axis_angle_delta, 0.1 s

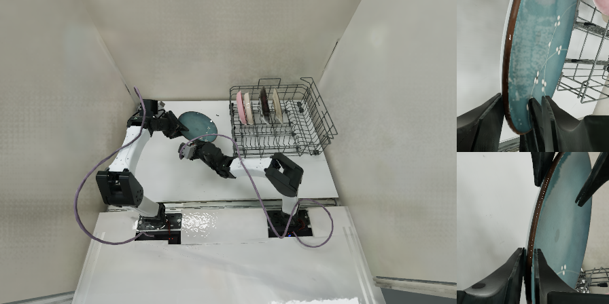R 330 136 195, 71 68 -16, 52 -37 77, 8. L 368 187 231, 54 -46 -70, 26 -70 67, 32. Camera -182 2 952, 51 -3 -86, -3 -100 2

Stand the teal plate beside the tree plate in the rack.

right position: 0.1 -0.1 0.5; rotation: 0.24 -0.96 -0.12 1.0; gripper: 0.0
left position: -2.3 2.1 2.4; rotation: 0.32 0.94 0.14 1.5; gripper: 3.2
